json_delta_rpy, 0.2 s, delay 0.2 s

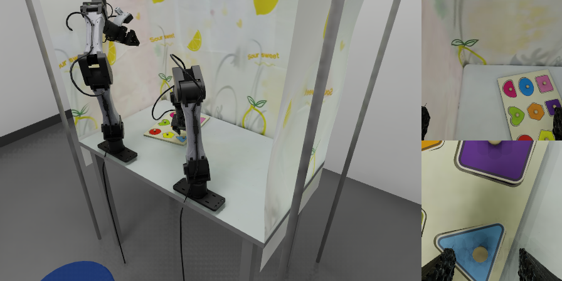R 266 66 40, 28 20 -94, 49 -87 -4, 49. L 244 343 422, 80 0 -60, 0 -100 0, 93. Camera -633 -763 787, 67 51 -54, 60 -80 0

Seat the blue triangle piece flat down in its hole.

{"right": {"position": {"x": 1.3, "y": 18.5, "z": 22.7}, "rotation": {"roll": 0.3, "pitch": -2.0, "yaw": -2.9}, "grip": 0.77}, "left": {"grip": 1.00}}
